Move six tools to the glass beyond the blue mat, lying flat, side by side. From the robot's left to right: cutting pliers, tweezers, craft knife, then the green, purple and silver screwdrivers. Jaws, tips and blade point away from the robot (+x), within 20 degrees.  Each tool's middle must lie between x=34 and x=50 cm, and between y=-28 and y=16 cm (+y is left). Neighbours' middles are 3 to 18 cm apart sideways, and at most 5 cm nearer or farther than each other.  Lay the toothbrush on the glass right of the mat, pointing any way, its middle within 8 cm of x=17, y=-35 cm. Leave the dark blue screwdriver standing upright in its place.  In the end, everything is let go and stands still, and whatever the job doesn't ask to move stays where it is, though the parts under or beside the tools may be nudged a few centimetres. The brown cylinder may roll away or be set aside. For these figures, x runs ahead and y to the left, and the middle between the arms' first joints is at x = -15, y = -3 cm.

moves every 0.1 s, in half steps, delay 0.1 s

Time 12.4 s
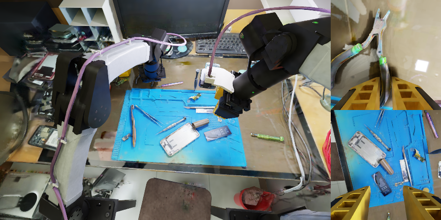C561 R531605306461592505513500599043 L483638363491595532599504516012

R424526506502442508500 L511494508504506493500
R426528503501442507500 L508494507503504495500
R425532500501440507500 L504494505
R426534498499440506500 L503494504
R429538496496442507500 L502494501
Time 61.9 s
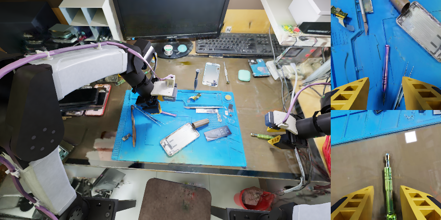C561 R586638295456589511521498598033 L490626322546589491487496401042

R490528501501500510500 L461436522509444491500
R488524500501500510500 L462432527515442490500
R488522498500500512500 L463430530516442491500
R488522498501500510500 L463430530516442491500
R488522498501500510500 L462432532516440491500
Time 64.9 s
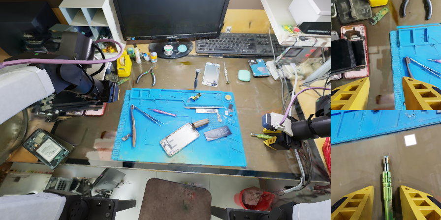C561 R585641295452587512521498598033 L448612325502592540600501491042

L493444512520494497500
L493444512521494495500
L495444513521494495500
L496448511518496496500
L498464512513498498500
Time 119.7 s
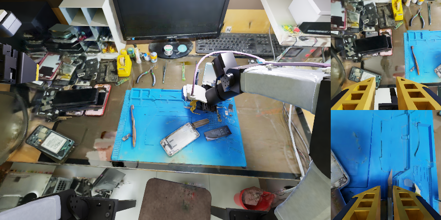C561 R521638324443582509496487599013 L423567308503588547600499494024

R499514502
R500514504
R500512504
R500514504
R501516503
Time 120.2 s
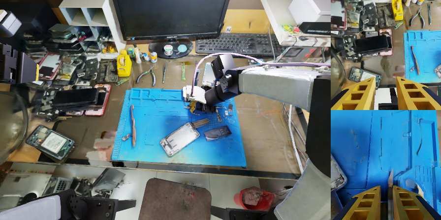C561 R521639324443582509496487599013 L423567308503588547600499494024

R499514502
R500512500
R501510498
R502508496
R502508496
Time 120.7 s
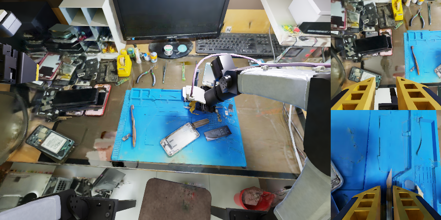C561 R521640325443582509496486599013 L423567308503588547600499494024

R502508496
R501508494
R501506494
R500504496
R500504496
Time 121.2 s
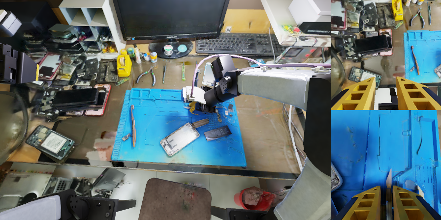C561 R521640325443581510497486599013 L423567308503588547600500494024

R502504496
R501502498
hold
hold
R501502498501500498495
R503502499501500498495
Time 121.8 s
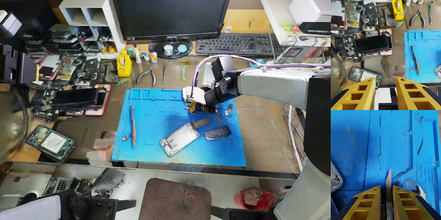C561 R521641324443581509497486599008 L423567308503588546600500494024

R500500500501500498495
R502500501501500498495
R502500501501500498495
R502500501501500498495
R502500501501500498508
hold
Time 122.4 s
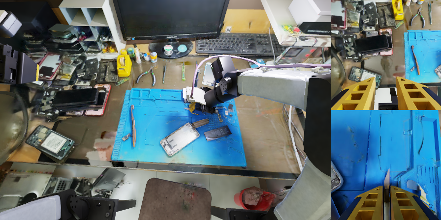C561 R521641324443581509497486599007 L423567308503589546600500494024

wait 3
R500476496
R499454493
R498428492
R494404490502504501500
R478388499503514506500
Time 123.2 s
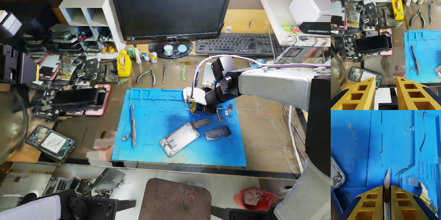C561 R523639323446584509497488599007 L423567308503589546600500495024

R465380510505526512500
R451386519503538515500
R444394524502546517500
R441400536502552517500
R443398551508556518500
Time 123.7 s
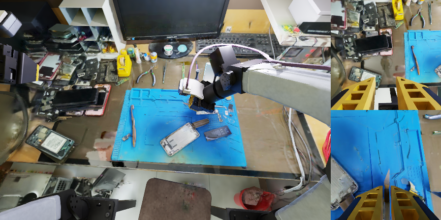C561 R516628324449584519520491598007 L423567308503589546600500495024

R443398567512558520500
R445394577514558521500
R444396590516560520500
R444402599516560520500
R447424606513558518500
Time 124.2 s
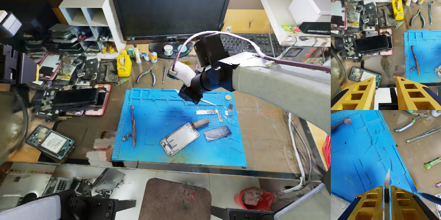C561 R507616336456581539551488585007 L423567308503589546600500495024

R452450608507556517500
R466468584504544514500
R472472580504542514500
R473470583506542515500
R471466578507536513500
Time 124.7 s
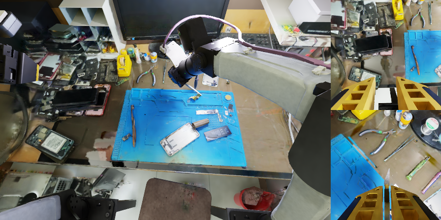C561 R502615353465579551573488567007 L423567308503589546600500495024

R476478578504538514500
R479488577502542513500
R481488565503534511500
R487498566503538511500
R492502569502544513500
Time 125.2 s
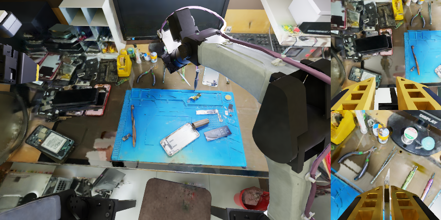C561 R501617365475578558585490551007 L423567308503589546600500495024

R494508579506550515500
R501518573508554515500
R510530562507554513500
R514534558508556514500
R515536552511552513500
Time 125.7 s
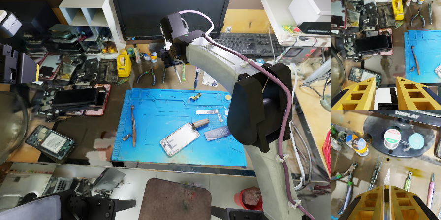C561 R502625379491575565597492523007 L423567308503589546600500495024

R515536544511548513500
R507518533512536511500
R500510530514526512500
R496504525514520512500
R491502525515516510500
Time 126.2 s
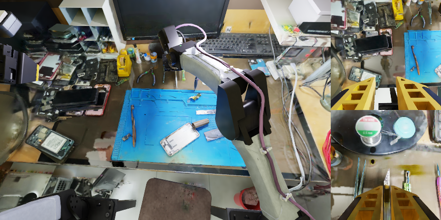C561 R506635383504575566600493502007 L423567308503589546600500495024

R489500524513512509500
R487506520511508508500
R485504519511506508500
R483500518513504509500
R482498516511502508500
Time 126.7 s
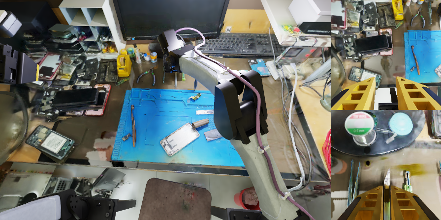C561 R507638384506574567600494498007 L423567308503589546600500495024

R483506514510502507500
R483506514510502507500
R484512512510502507500
R485514510508502507500
R485510510506502506500
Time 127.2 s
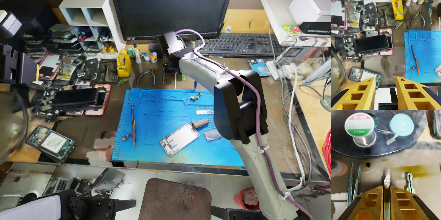C561 R507640384505573568600495498007 L423567308503589546600500495024

R484506509506502506500
R486506508506502506500
R486506508506502506500
R485504508506502506500
R485504506504502505500
R488504505
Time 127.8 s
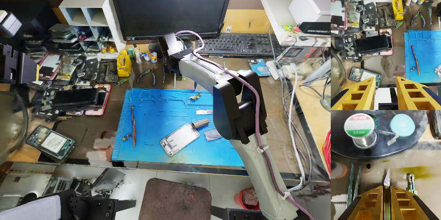C561 R506640385505571570600496497007 L423567308503588546600500495024

R492502502
R496498503
R499496502
R499496502
R499496502
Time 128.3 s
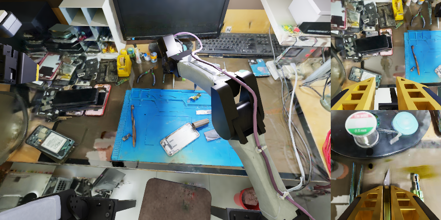C561 R505641385505571570600497496007 L423567308503588547600500495024

R499496502
R499496502
R500496500
R500496500
R500496500
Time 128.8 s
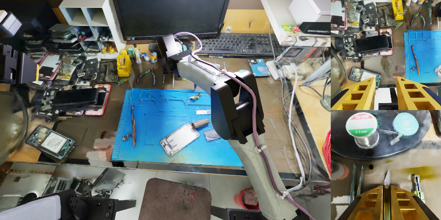C561 R505641386505571570600497496007 L423567308503588547600500495024

R498496499
R498496499500498500518
R498496499500498500518
R498496499500498500511
hold
hold
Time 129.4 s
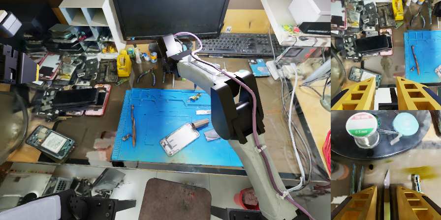C561 R505641386505571570600497496025 L423567308503588547600500495024

hold
R499470493
R500444488
R499410481
R498376474
R492360473
R485348478507498504500
R463370471508494502518
R449402461504490500518
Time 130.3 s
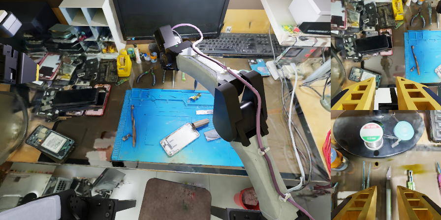C561 R502629382504573569600496499033 L423567308503588547600500495024

R437432448501488498509
R435448440499488497500
R443446442501490498500
R455442437500492500500
R467442430498496499500
